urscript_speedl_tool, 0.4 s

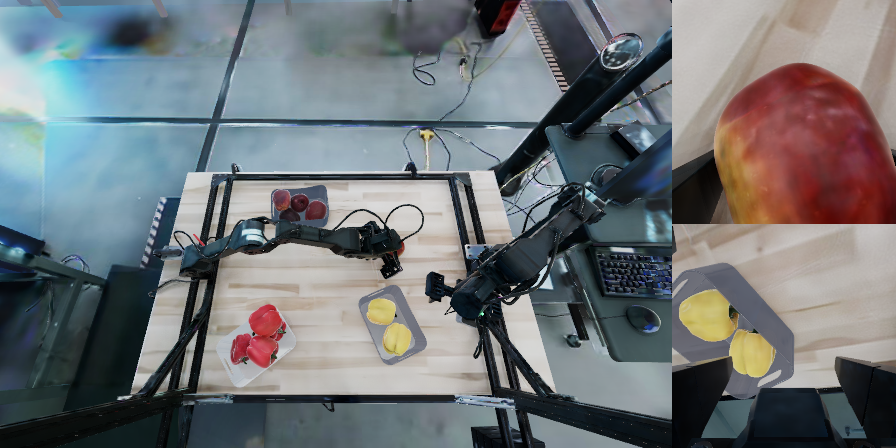R 281 753 115, -24 95 -17, 93 18 -31, 78. L 175 897 319, 59 76 27, 42 0 -91, 75. Camera 932, -1 91 42, 100 1 0

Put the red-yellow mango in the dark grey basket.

speedl(in_tool([0.000, 0.000, 0.000, 0.00, 0.00, 0.00]), a=5) # right
rq_move(7) # right
speedl(in_tool([0.030, -0.097, -0.159, 0.01, -0.13, 0.12]), a=5) # left
rq_move(143) # left
